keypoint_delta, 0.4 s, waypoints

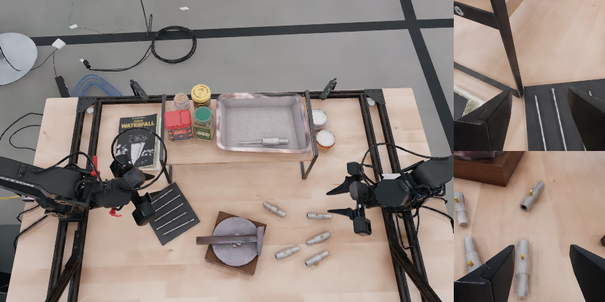R 281 961 288, -80 60 4, 2 -3 100, 42. L -197 940 329, 65 66 39, 49 3 -87, 44. Camera 1046, 0 91 42, 100 0 0

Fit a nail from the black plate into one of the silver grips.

R500520488536538513539542487 L556529482403566478425570430
